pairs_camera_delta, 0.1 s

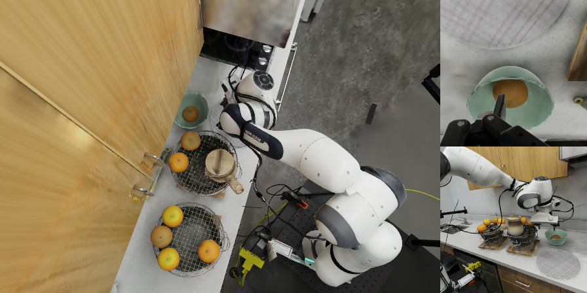R 1 -122 1209, -37 22 91, -17 94 -30, 88. Camera 1510, 0 -27 -96

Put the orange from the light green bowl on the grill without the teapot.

position x=-2 y=-16 z=+53 rotation rx=+0.5 ry=+0.6 rz=+0.7
